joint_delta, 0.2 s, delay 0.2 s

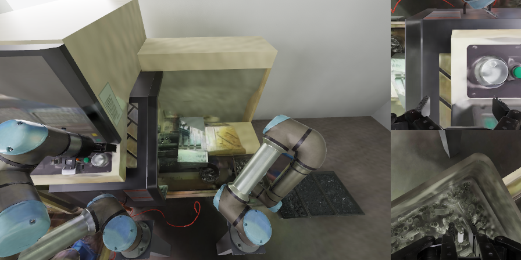R joints 40 -41 147 -199 -90 -16, 308 -433 143, 3 -2 -100, 54 84 0, 23. L joints 49 -148 113 -79 -72 -36, 258 340 762, 49 -2 -87, 2 100 -1, 87. Camera -108 -28 1266, 68 -2 -74, -4 -100 -1

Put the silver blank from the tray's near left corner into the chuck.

R502508499493499522499 L500500500500500500501
